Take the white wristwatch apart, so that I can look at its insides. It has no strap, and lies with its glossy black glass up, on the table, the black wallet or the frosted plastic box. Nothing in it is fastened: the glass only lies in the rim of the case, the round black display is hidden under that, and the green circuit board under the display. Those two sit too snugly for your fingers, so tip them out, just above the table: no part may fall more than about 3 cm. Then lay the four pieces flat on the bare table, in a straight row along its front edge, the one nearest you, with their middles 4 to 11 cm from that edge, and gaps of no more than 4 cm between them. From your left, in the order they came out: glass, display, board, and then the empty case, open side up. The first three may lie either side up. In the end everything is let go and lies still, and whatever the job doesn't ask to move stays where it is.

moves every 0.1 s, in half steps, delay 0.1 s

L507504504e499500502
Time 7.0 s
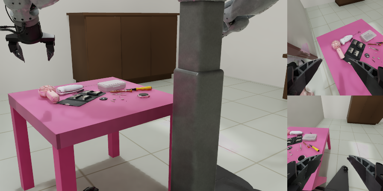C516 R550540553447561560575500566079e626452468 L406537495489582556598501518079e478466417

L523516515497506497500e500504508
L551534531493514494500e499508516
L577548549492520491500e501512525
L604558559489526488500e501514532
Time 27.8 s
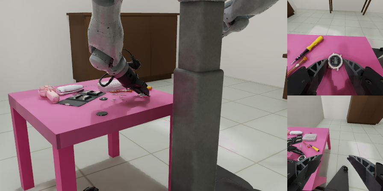C516 R550540553447561560575500566079e626452468 L502578527552571548567500426041e478472442

L500500500500500500493
L500464500500500500504
L500430500
L484412489496508513490
L473412478490516526490
L483442487497512518504
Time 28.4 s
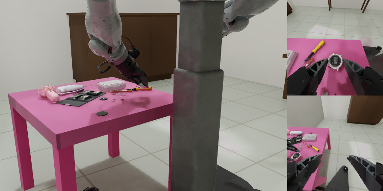C516 R550540553447561560575500566079e626452468 L499566525549576543565501424041e475470434

L502476499501506502500
L504500495
hold
hold
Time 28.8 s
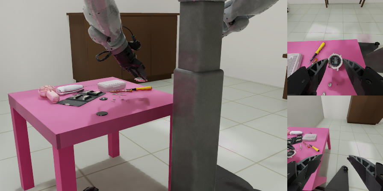C516 R550540553447561560575500566079e626452468 L499561524547578540562503421041e472468430

hold
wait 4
L500504494499504504500e498500499
L498516479492512512500e495498503
L495530459485522523500e490498507
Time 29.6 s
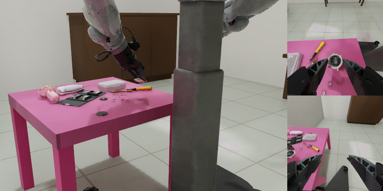C516 R550540553447561560575500566079e626452468 L498563521545581536559503419041e471468430

L486536446480530532500e485496510
L469538435478536539500e480494511
L450532434477538545500e478492512
L435524437477536552500e477492514
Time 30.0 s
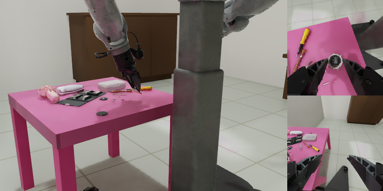C516 R550540553447561560575500566079e626452468 L490571508526596512536502407041e468466432

L423512451481534553500e477490514
L419502462486532550500e477490514
L422492475491526547500e480490511
L434484485493520540500e483492510
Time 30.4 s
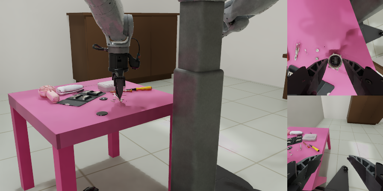C516 R550540553447561560575500566079e626452468 L473572498489599499514500401041e464465435

L452484492496514530500e487494509
L471488500499508518500e492496506
L493494502500504506500e498498501
L501496504
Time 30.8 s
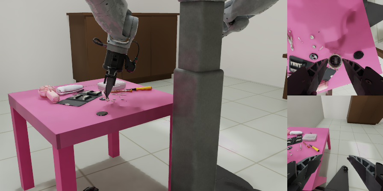C516 R550540553447561560575500566079e626452468 L466570497474597497508499400041e462464436

hold
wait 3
L500504500499500516500
L498508499499500533500
L515514500496502534500
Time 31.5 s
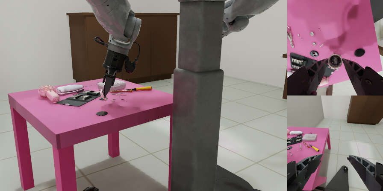C516 R550540553447561560575500566079e626452468 L465570498462593498508501400041e465466439

L509514498496502534500
L506512500496500534500
L505512497496500534500
L498508493496500522500
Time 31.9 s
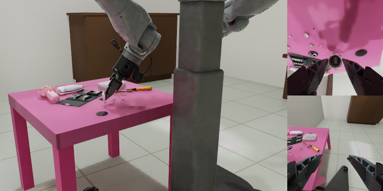C516 R550540553447561560575500566079e626452468 L465572498440580496508501400041e472470445

L488504484497500510500e520508487
L475500485e511504470
L482504474
L481502478
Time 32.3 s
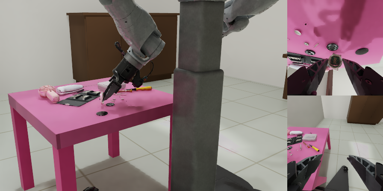C516 R550540553447561560575500566079e626452468 L462572495436577495508500400041e476471444

L483502480
L483502480
L481502480e506500473
L482500482498500506500e515504475
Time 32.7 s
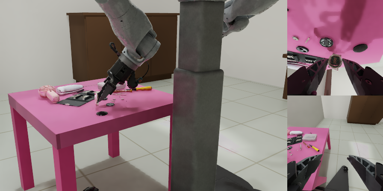C516 R550540553447561560575500566079e626452468 L457572492436577496507500400041e474471441

L487502480498498508500
L496504486
L495504490498500506500
L493502490500500508500
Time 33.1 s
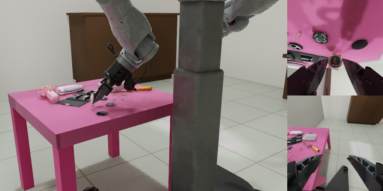C516 R550540553447561560575500566079e626452468 L454572489432573495507500400041e476471438

L495502490500500508500e526508491
L498502491e527508487
L502506486498498506500
L495504490497500512500
